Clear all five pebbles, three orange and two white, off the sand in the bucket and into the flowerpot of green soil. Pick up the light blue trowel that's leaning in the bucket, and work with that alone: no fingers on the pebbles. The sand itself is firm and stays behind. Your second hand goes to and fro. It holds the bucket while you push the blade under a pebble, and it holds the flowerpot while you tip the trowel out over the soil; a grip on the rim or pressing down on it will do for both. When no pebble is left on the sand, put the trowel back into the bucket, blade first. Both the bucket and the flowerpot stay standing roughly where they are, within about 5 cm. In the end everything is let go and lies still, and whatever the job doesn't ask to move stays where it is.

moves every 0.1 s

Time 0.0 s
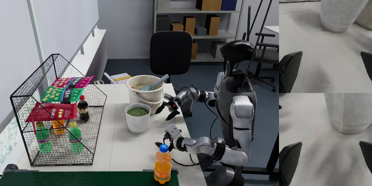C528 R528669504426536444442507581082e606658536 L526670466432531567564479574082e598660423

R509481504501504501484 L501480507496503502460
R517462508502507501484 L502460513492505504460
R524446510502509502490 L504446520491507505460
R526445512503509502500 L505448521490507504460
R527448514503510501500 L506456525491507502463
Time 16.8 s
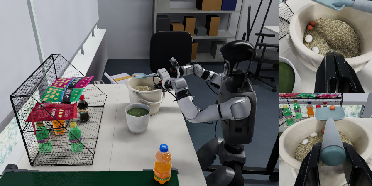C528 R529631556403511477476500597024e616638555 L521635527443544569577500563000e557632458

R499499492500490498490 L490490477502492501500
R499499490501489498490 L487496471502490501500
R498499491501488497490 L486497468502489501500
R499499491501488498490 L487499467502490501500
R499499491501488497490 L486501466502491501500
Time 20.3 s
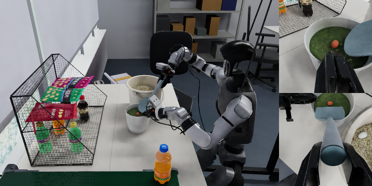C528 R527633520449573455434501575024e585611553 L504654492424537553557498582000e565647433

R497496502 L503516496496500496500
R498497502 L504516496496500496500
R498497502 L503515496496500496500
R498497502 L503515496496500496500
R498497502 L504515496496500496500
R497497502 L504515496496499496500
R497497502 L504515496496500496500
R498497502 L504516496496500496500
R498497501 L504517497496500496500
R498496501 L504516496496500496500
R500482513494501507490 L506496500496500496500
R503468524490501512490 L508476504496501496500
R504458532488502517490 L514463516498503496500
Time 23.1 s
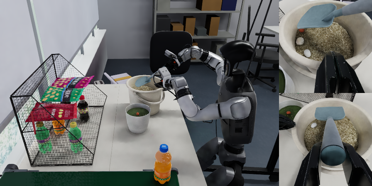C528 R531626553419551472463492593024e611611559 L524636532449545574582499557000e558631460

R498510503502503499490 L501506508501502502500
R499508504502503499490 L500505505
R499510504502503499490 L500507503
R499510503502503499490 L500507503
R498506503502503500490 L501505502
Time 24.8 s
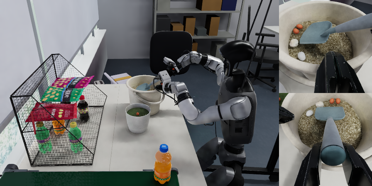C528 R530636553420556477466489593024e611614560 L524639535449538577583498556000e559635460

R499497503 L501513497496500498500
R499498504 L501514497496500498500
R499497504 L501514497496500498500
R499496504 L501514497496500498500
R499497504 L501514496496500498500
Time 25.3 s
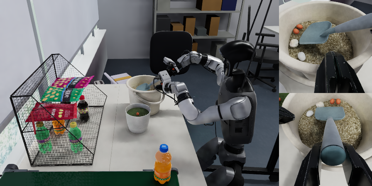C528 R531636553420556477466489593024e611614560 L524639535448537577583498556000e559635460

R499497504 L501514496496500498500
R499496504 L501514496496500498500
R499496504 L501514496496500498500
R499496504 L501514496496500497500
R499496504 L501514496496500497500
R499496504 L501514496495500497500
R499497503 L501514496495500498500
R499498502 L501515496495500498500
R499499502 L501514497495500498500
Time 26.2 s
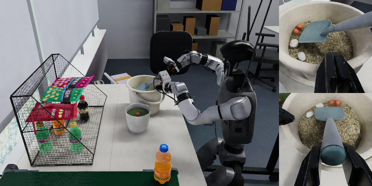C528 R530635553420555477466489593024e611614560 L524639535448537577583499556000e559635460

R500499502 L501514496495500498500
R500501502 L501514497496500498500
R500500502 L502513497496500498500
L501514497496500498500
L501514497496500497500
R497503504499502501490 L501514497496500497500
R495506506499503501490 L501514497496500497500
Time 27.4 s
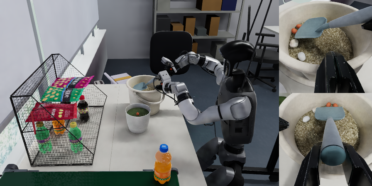C528 R527635553418553478468489594024e608616560 L524639535448537577583498556000e559635460

R493507500 L502514497495500498500
R493506500 L502515497495500498500
R492504500 L502515497495500498500
R492503500 L502514497496500497500
R492503500 L501514496496500497500
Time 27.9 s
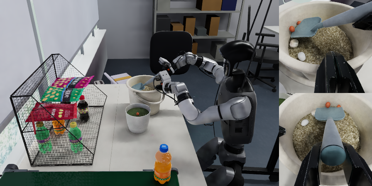C528 R523636552418553479468489594024e605617560 L524639535448537577583498556000e559635460

R499508501498501503490 L502514496495500498500
R506512503496502507490 L502514497495501498500
R508505502493502514490 L502514497495501498500
R505488498491501520490 L502514497496501497500
R506487497489501520490 L501514496496500498500
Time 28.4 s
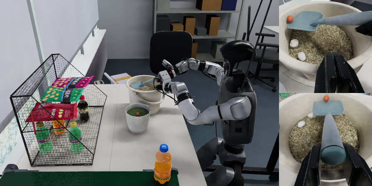C528 R525639555411541479473491596024e610622560 L524639535448538577583499556000e559635460

R506487497489501520490 L501514497496500498500
R507484497490500520490 L501514497495500498500
R508480498491500521490 L501514497496500497500
R505481498495499515490 L502514497496500497500
R502486497498499508490 L502513497496500498500
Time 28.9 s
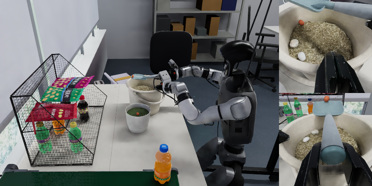C528 R528634555403513477477501597024e617633557 L524639535448538577583499556000e559635460

R500493496 L502514497496500498500
R500497496 L501514497496500498500
R500498496 L502514497496500497500
R500499496 L502514497496500497500
R500499496 L502514497496500497500
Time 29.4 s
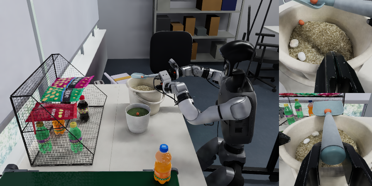C528 R528633555403511477477500597024e617633557 L524639535448537577583499556000e559635460

R500498496 L502514497495500498500
R500498496 L501514497495500498500
R500498496 L501515496495500498500
R500499496 L502514497496501498500
R500499496 L502514497496501498500
R500499497 L502514497496500497500
R500499497 L501514497496500497500
R500499497 L501514496496500497500
R500499498 L502514497496500498500
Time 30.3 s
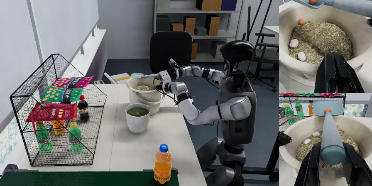C528 R528633554403511476476500597024e617633557 L524639535448537577583499556000e559635460

L502514497496500498500
L501514497495500498500
L500500493495499497500
L499485490496498497500
L498482490497497497500
R500497494502494499490 L493478482501494499500
R499495490505488498490 L488476474502490501500
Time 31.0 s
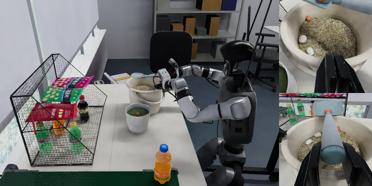C528 R528631553405511472472498596024e617632557 L522636529445544571579501561000e558632459

R499498493504491498490 L491481479503493501500
R500503496503492496490 L490490476502492500500
R500502494504491496490 L487497470502490500500
R500500494504491496490 L486497468502489501500
R500501494504491496490 L487498468502490502500
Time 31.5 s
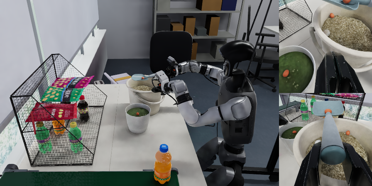C528 R527629549410515460459493591024e614628559 L517635518436545563570500571000e557634455

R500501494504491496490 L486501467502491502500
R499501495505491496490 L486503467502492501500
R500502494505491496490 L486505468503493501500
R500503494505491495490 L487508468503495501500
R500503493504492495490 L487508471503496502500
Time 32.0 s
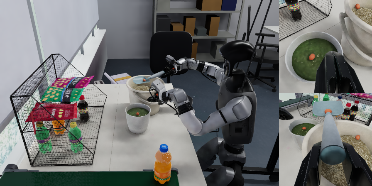C528 R527627544419522446443489582024e609624559 L510641501429546554561500580000e559640445

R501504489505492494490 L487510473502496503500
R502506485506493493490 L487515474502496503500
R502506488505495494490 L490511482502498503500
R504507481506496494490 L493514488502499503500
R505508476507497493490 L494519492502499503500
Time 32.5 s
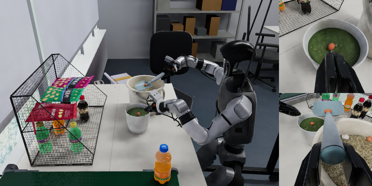C528 R528628538426533442435486575024e607621560 L507650492427545551557499582000e562644436

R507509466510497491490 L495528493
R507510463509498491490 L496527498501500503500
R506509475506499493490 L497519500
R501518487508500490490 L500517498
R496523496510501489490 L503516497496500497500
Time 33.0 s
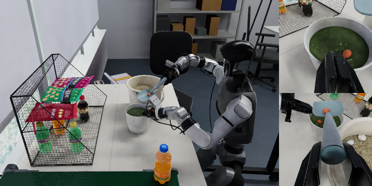C528 R530631526432548444431483570024e604617559 L504654492424537553557498582000e565647433

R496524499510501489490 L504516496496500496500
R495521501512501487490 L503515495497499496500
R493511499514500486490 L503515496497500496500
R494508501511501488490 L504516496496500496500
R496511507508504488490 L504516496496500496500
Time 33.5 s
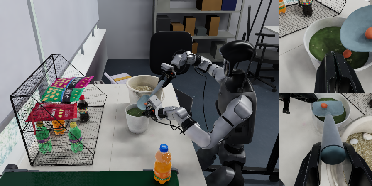C528 R528634523442566452426482565024e594614557 L504654492424537553557498582000e565647433

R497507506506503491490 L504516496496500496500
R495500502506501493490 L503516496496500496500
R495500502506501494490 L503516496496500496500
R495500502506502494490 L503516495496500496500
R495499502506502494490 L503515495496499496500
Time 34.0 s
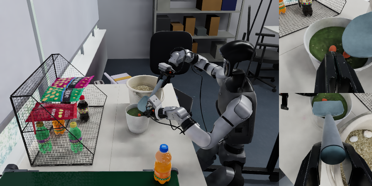C528 R527633522448574457424482563024e588610555 L504654492424537554557498582000e565647433

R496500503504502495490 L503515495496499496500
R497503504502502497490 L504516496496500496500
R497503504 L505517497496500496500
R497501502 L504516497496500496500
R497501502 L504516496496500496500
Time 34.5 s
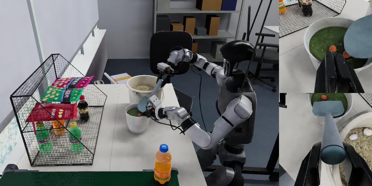C528 R526633523450576460424484563024e586609554 L504654492424537554557498582000e565647433

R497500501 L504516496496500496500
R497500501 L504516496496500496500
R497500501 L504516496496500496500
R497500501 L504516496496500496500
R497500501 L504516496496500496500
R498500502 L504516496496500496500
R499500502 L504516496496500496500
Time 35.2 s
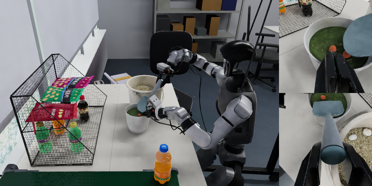C528 R526633523450576460424483563024e587609554 L504654492424537554557498582000e565647434

L504516496496500496500
L504516496496500496500
R502486512493503502490 L505498498496500496500
R503473523486505504490 L506479501496500496500
R505463530481507506490 L512468511498502496500
R505461526479506507490 L514457522502503500500
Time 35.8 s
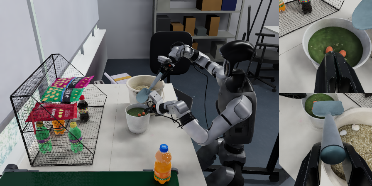C528 R527625532443568455431489571024e591608556 L507649494426544552558501582000e562644437

R505467525482508506490 L517462528502504501500
R504473521485508506490 L517470528501503500500
R504481517489507504490 L515477525
R504485517492509503490 L514480526501503500500
R504489518493512503490 L514481528501504500500
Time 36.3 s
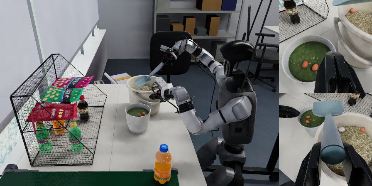C528 R528616542432556454443498582024e597606557 L514637506429543556562500579000e559640449

R505492516494512502490 L514483527501505500500
R505494515494512502490 L513485530501506500500
R504494516495514502490 L513486533501508500500
R504496514496512501490 L511489529501508500500
R503498512497512501490 L511493532501510500500
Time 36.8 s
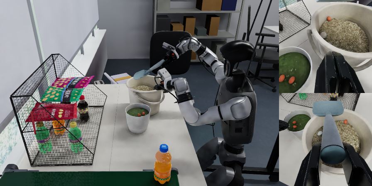C528 R529614551422553466461502592024e602606558 L520632518436543563570499571000e558635457

R503503512497514500490 L510495535501512501500
R503503508497510500490 L508496529501510501500
R502508502497509500490 L506502525501509501500
R501516502497510498490 L506506525501509501500
R500523498497510497490 L505511522501507501500
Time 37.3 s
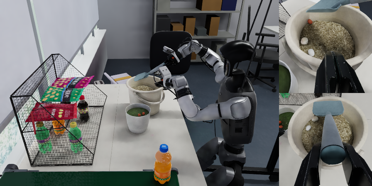C528 R530622557419557482482506598024e606608559 L524634531447544572581499559000e557631460

R498519493497508499490e500519503 L502513515501505502500
R498517492498506500490e497521503 L501512509502503502500
R499508494499503500490 L500506505
R500505497500503500490 L499504503
R500509496500502499490 L499504502
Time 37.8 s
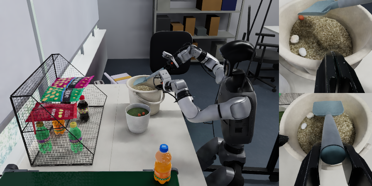C528 R529630556419558489492508599024e606614560 L525639534450544575583499556000e558633460

R501512495499502498490 L499505502
R500508496499502499490 L500506501
R500507496 L500508500
R500507496499501499490e496512500 L500511499
R500507496499501499490e495512500 L500513499
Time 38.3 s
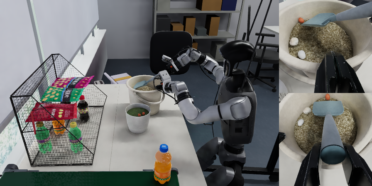C528 R529634555420560490495510599024e605617560 L524640535449539576583498556000e559634460

R500507497500501499490 L501515498497500499500
R501505500 L501515497496500499500
R501502499 L501514497496500498500
L501514497496500498500
R500499498 L500514497496500498500
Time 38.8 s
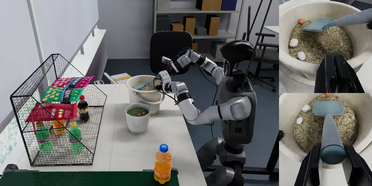C528 R529636555421560492497509600024e604620560 L524639535448538577583498556000e559635460

R500499498 L501514497496500498500
R500499498 L501513497496500498500
R501499498 L501513497496500498500
R500499498 L501513497496500498500
R500499498 L501513497496500498500
R500499498 L501513497496500498500
R501499498 L501513497496500498500
R501499498 L501513497496500498500
R501499498 L501513497496500498500
R500499498 L501513497496500498500
R500499498 L501513497496500498500
R497502495 L501513497496500498500
R493505493500499502490 L501513497496500498500
R491504494 L501513497496500498500
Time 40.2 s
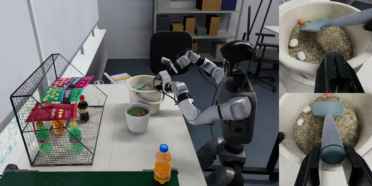C528 R528637554420559491496510599024e603621559 L524639535448538577583498556000e559635460

R491501496 L501513497496500498500
R492499499 L501513497496500498500
R493501500 L501513497496500498500
R493501500 L501513497496500498500
R492501499e489502498 L501513497496500498500
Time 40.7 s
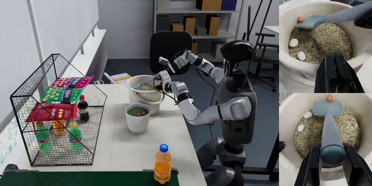C528 R524636553419558492496509600024e600621559 L524639535448538577583498556000e559635460

R498506500500499503490 L501513497496500498500
R505511501501499508490 L501513497496500498500
R507504501503498515490 L501513497496500498500
R506490500504497520490 L501513497496500498500
R505487500505497521490 L501513497496500498500
